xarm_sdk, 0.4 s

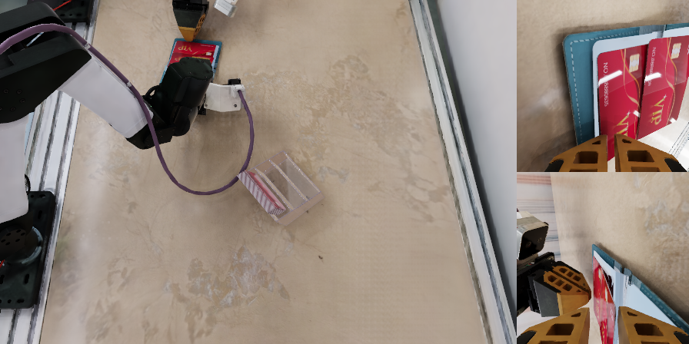R 293 43 38, 19 89 -42, -6 -42 -91, 16. L 258 150 24, -12 -67 -73, -13 -72 68, 0. Camera 382 -537 753, 2 44 -90, 100 -3 1
right.set_servo_cartesian([292.7, 42.5, 38.5, -114.9, -1.5, -11.6])
right.set_gripper_position(144)
left.set_servo_cartesian([258.3, 149.9, 24.0, 137.0, -0.1, -10.4])
left.set_gripper_position(0)

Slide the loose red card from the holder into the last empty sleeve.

right.set_servo_cartesian([288.4, 26.2, 49.6, -113.2, -2.8, -10.3])
right.set_gripper_position(147)
left.set_servo_cartesian([256.4, 149.0, 20.1, 137.7, 0.0, -11.1])
